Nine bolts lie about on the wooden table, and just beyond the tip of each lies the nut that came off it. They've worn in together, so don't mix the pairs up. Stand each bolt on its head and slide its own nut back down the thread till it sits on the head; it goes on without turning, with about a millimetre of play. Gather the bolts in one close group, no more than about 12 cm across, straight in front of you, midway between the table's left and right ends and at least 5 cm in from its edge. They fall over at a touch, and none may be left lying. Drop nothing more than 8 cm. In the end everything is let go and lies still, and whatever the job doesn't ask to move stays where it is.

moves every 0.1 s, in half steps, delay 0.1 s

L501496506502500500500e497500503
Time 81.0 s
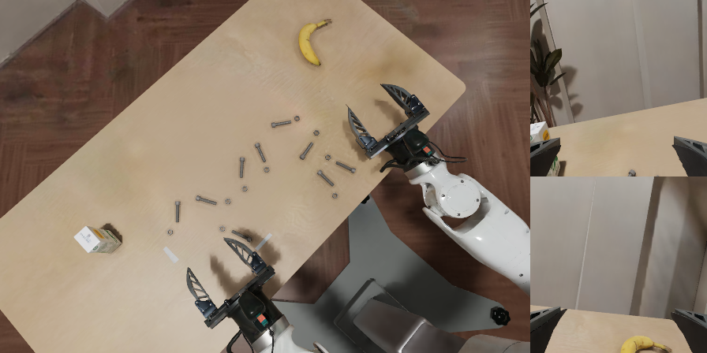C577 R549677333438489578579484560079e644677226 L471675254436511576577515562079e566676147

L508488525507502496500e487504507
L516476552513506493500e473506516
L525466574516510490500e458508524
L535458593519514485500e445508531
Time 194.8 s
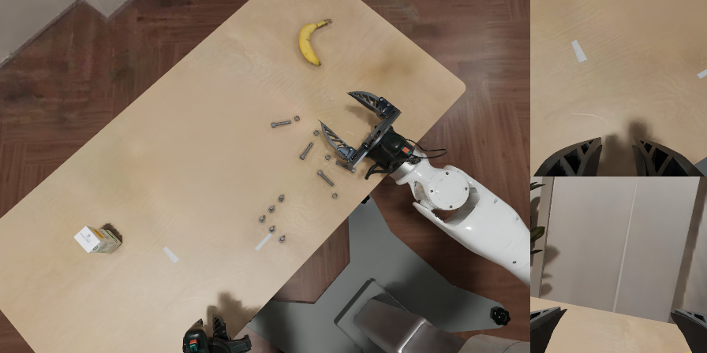C577 R526678324417495555555483582079e642677240 L470692223485586548596500529021e502609121

R373512428503432475500e481478627
R403526434503434469500e481462633
R440538450504438462500e483448633
R480546474503442456500e488434630
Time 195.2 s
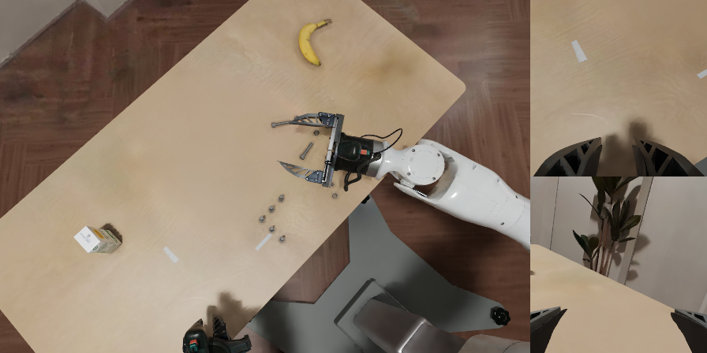C577 R505685307402516510506478597079e639671264 L470692223485586548596500529021e502609121

R518544506500452455500e492422621
R550536538498464453500e499416607
R573524560496474456500e506414591
R584506571496482462500e511416575
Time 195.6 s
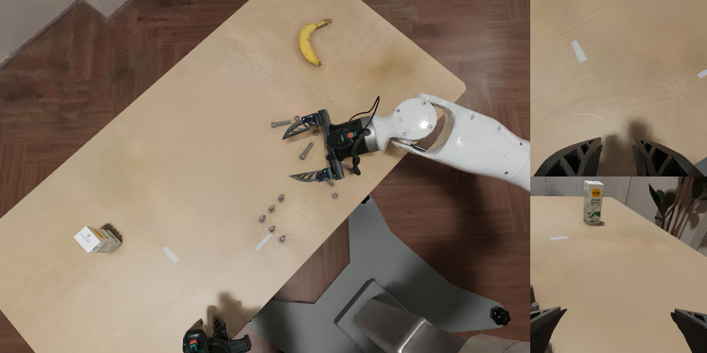C577 R513694308413546479470487595079e639657284 L470692223485586548596500529021e502609121

R586494573495490466500e515422558
R577484569494496473500e514434544
R559480554494500481500e513450530
R537484537498502490500e508470517
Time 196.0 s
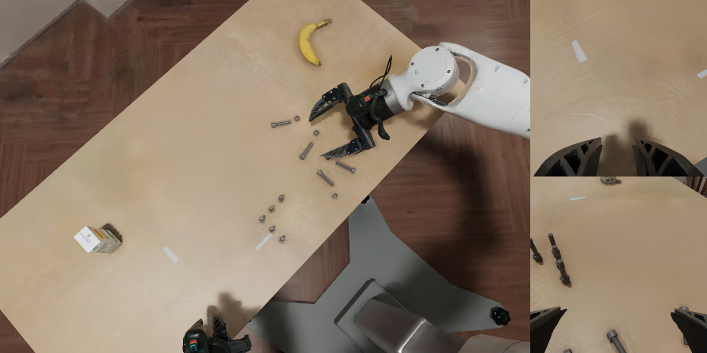C577 R529693320425560472464499593079e641645293 L470692223485586548596500529021e502609121

R516492517e504488507
R505498505
hold
hold
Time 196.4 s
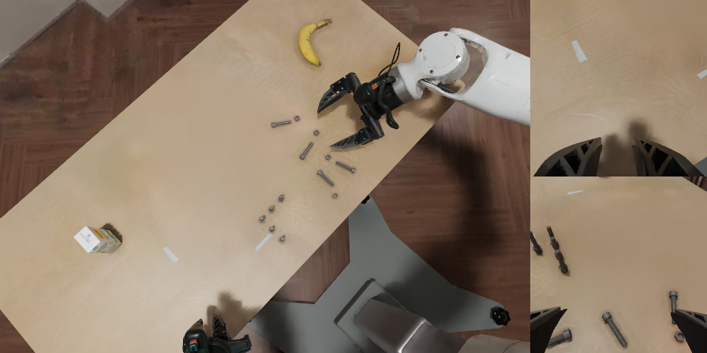C577 R531692322426561472465499593079e641642295 L470692223485586548596500529021e502609121

hold
R496514499500500500494
R491528498500500500494
R487562495500500500488
R484588491498498500488
R485594489498498498488
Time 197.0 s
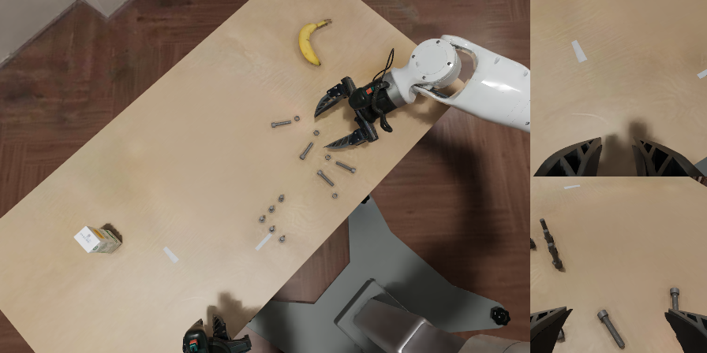C577 R528702322426561472464498593065e638645294 L470692223485586548596500529021e502609121

R485584489498500498488
R488558492500500500488
R490538494500500500488
R495516497500500500488
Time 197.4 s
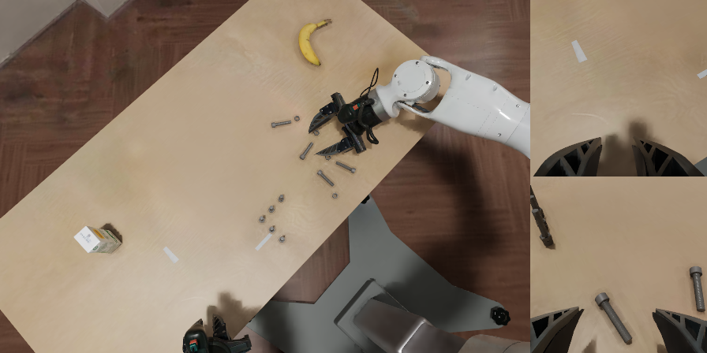C577 R526714321426561472464499593048e632649292 L470692223485586548596500529021e502609121

R498508498500500500488
R500502500500500500488
R500502498500500500493
hold
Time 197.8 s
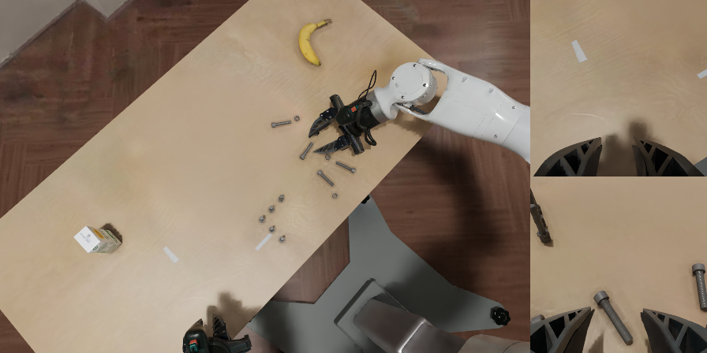C577 R526714320426561472464499593032e631649291 L470692223485586548596500529021e502609121

hold
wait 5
R496512499
R491522498
R489528498
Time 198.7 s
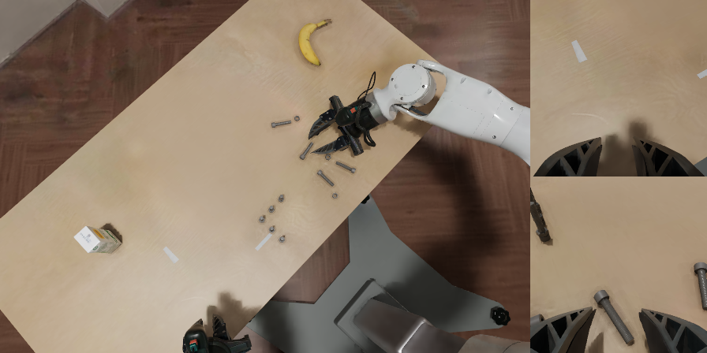C577 R525717320426561472464499593032e630650291 L470692223485586548596500529021e502609121

R489524498
R492518500
R494512499
R496506501500502500494
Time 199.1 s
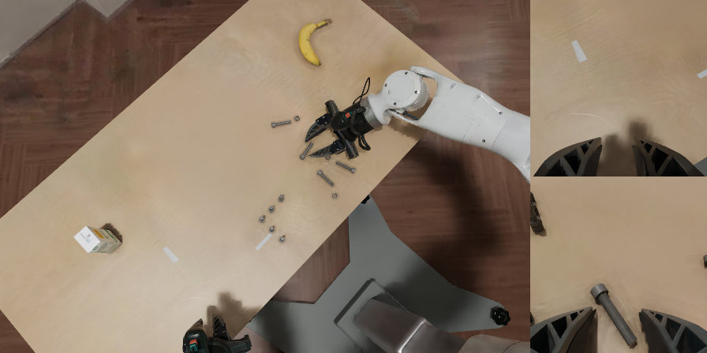C577 R524721320426561472464499593032e627651290 L470692223485586548596500529021e502609121

R498502500500502500494
R500500500500500500488
R500500500500500500488
R500500500500500500488
